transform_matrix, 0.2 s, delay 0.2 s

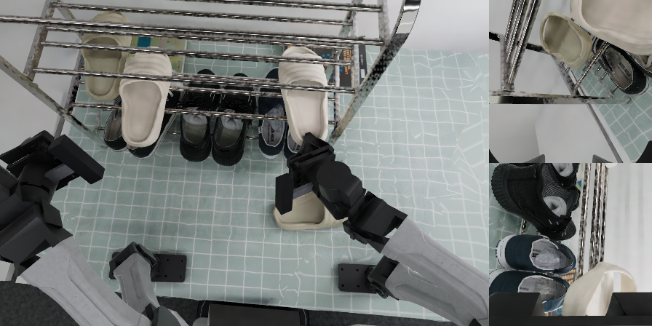R 296 -87 232, 78 46 -43, 44 9 89, 18. L 213 462 313, 84 19 -51, -38 -45 -80, 54. Camera 23 48 915, 30 1 -96, 5 -100 0
right matrix: -0.449 0.444 0.775 0.296 0.883 0.086 0.462 -0.087 0.138 0.892 -0.431 0.232; gripper: 0.018
left matrix: 0.386 -0.383 0.839 0.213 -0.870 -0.455 0.193 0.462 0.308 -0.804 -0.509 0.313; gripper: 0.054

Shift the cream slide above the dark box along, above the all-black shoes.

right matrix: -0.396 0.447 0.802 0.293 0.907 0.058 0.416 -0.082 0.139 0.892 -0.429 0.240; gripper: 0.004
left matrix: 0.385 -0.383 0.840 0.213 -0.870 -0.454 0.192 0.462 0.307 -0.805 -0.508 0.313
